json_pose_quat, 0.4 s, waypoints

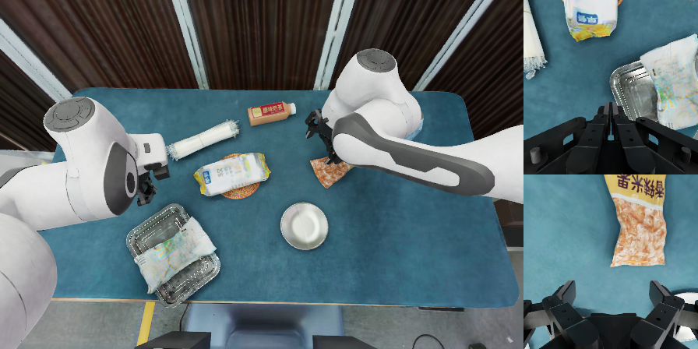R 585 -149 110, -4 14 -99, -85 -53 -4, 85. L 433 278 169, 0 1 -100, -94 -33 0, 1. Camera 207 -3 843, 37 1 -93, 3 -100 -1
{"right": {"position": [0.585, -0.149, 0.110], "rotation": [0.053, -0.874, 0.481, 0.052], "gripper": 0.085}, "left": {"position": [0.433, 0.278, 0.169], "rotation": [0.005, -0.815, 0.579, 0.003], "gripper": 0.001}}

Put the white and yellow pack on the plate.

{"right": {"position": [0.585, -0.028, 0.104], "rotation": [0.121, -0.798, 0.563, 0.177]}, "left": {"position": [0.491, 0.217, 0.109], "rotation": [-0.010, -0.821, 0.571, -0.014], "gripper": 0.000}}
